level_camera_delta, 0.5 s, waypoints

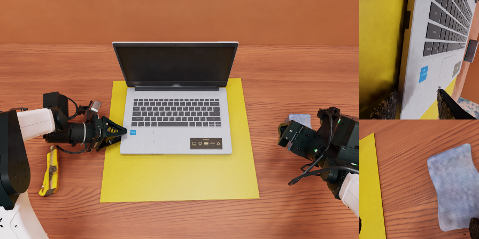R 306 655 300, -9 70 71, 90 36 -24, 93. L -179 721 333, 83 52 20, 49 -85 17, 40. Camera 753, -1 88 47, 100 1 0

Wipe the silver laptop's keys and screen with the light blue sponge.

R536518502506487461501 L472472497497495511499
